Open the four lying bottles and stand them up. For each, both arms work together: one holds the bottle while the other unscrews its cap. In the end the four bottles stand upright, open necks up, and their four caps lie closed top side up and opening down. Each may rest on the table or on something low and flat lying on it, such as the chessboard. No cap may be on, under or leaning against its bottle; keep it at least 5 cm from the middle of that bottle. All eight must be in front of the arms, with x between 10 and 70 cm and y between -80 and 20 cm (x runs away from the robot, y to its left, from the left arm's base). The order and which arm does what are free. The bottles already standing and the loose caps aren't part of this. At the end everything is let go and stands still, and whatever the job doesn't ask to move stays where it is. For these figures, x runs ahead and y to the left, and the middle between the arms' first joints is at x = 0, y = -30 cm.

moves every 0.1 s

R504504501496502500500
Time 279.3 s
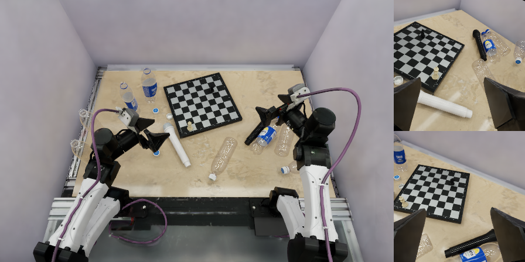C562 R557662368448506585585492552089 L464679349572505569568478430089

R508509502493504500500
R518521503483510501500
R528529505475515501500
R538540504465521501500
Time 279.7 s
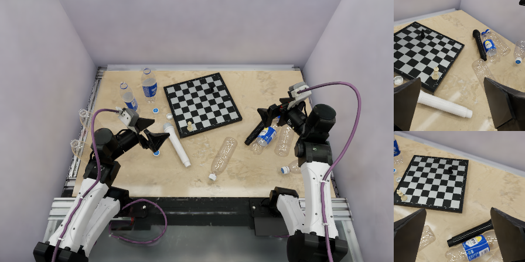C562 R561668369455519587589501546089 L464679349572505569568478430089

R545550502458524500500
R548560497452526500490
R549564492449527500490
R549564488448527499493
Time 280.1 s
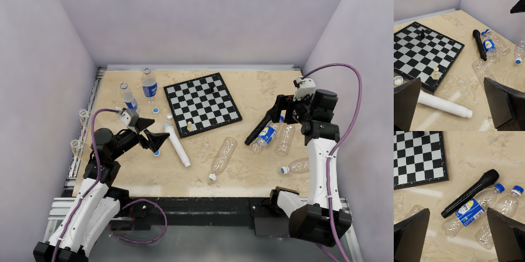C562 R575684372475557579597515519079 L464679349572505569568478430089

R547561484448526499500
R546559483449526499500
R544556481449526499500
R539554480450525499500
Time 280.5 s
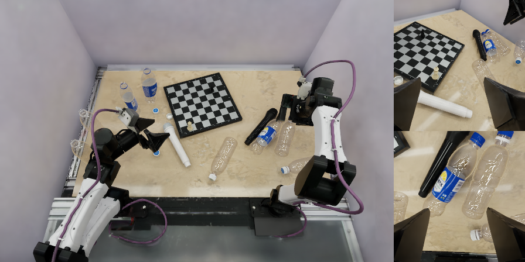C562 R588703371491589544598516488079 L464679349572505569568478430089

R535551479452524499500
R526541479459521498500
R519531479466518498500
R511514481477512497500
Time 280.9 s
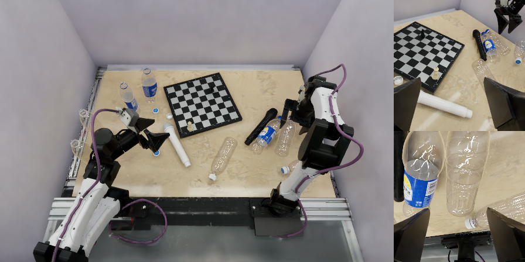C562 R596718369497600509594506467079 L464679349572505569568478430089

R506503484485508498500
R504497486491506498500
R503495489494504499500
R502497491495503499500
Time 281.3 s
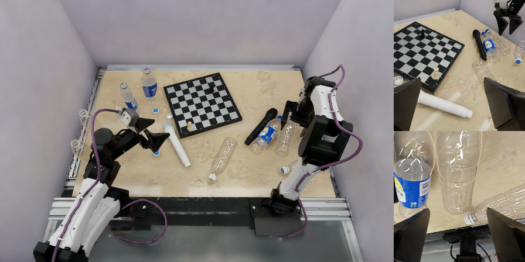C562 R597718367499600503593502463079 L464679349572505569568478430089

R502497491495503500500
R502497492496503500500
R502497492496502500500
R501497492496502500500
R501497493496502500500
R501497493496502500500
R501497493496502500500
R501497492496502500500
R501497492496502500500
R501497493496502500500
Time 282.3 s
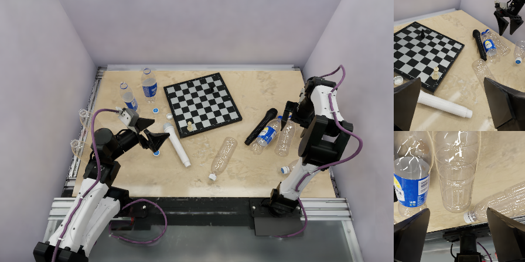C562 R597718367499600502593502463079 L464679349572505569568478430089

R501498495497502500500
R502498495497502500500
R502498495497502500500
R502498495497502500500
R501499496497501500500
R501499496497501500500
R501499496497501500500
R501499495497501500500
R501499495497501500500
R501499495497501500500
R501499495497501500500
R501499495497501500500
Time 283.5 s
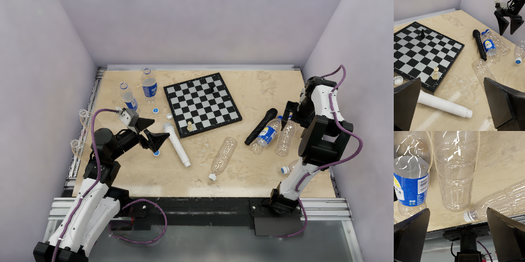C562 R597718366499600501593502462079 L464679349572505569568478430089

R501499496
R501499497
hold
hold
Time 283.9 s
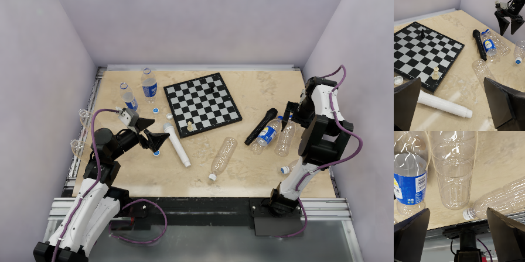C562 R597718366499600499592501462079 L464679349572505569568478430089

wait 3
R500505500
R499510500500501500500
R497521500
R496533499500502500500
R495542498
